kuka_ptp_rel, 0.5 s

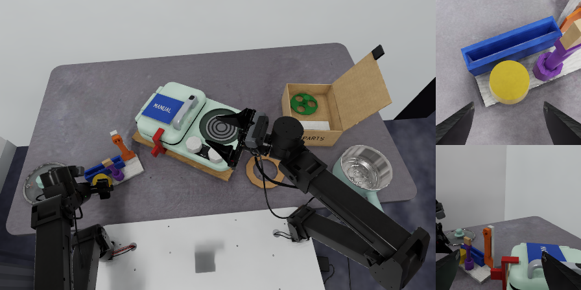R joints 33 48 38 8 -32 -2, 216 -63 309, 43 90 -3, 90 -43 0, 75. L joints 17 31 27 -50 8 11, 183 333 92, 57 3 -82, 4 -100 -1, 65. Camera -146 -44 865, 50 -3 -87, -9 -100 -1

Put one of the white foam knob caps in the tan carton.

R: PTP_REL {A1 1.50, A2 7.41, A3 12.22, A4 -28.13, A5 5.36, A6 -10.13}
R: GRIP(75.8)
L: PTP_REL {A1 0.27, A2 -0.22, A3 0.23, A4 -0.56, A5 0.58, A6 -0.45}
L: GRIP(66.0)
